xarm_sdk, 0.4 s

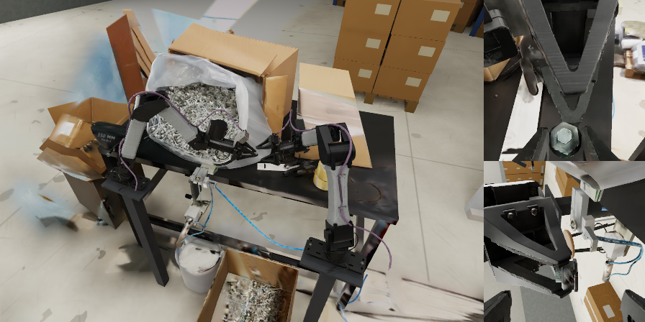R 282 -60 145, -35 88 -32, 8 -31 -95, 65. L 275 -24 140, 33 -90 -28, -94 -34 1, 20. Camera -636 -385 977, 68 31 -67, 41 -91 0
right.set_servo_cartesian([282.2, -59.5, 144.6, -108.7, 2.1, 21.0])
right.set_gripper_position(621)
left.set_servo_cartesian([274.9, -24.4, 140.2, 178.9, -73.4, -69.0])
left.set_gripper_position(187)

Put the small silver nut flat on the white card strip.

right.set_servo_cartesian([280.6, -42.3, 138.8, -109.3, 1.7, 19.7])
right.set_gripper_position(623)
left.set_gripper_position(90)
